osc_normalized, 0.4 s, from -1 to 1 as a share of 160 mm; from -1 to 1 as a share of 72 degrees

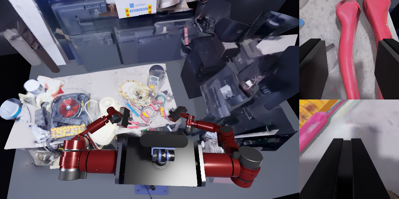R 488 -136 33, 44 43 -78, 70 -72 0, 0. L 379 215 72, 4 -41 -91, -99 10 -9, 34. Camera -85 47 1392, 46 1 -89, 3 -100 1

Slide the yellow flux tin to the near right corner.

[-0.009, -0.004, 0.105, 0.000, 0.000, 0.000, 1.00, 0.000, 0.000, 0.000, 0.000, 0.000, 0.000, 0.14]
